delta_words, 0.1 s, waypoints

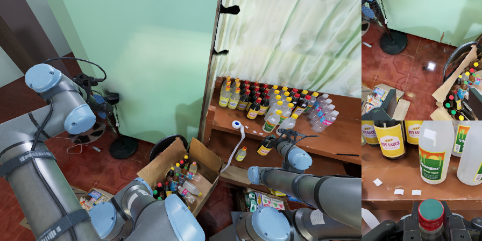R 570 722 539, 21 57 79, 96 0 -26, 29. L -347 492 489, 1 88 48, 100 -1 1, 88. Camera 1237, 2 74 68, 100 -3 0

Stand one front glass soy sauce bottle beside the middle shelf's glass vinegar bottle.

R right 6 down 48 near 2 cw 4 close 29
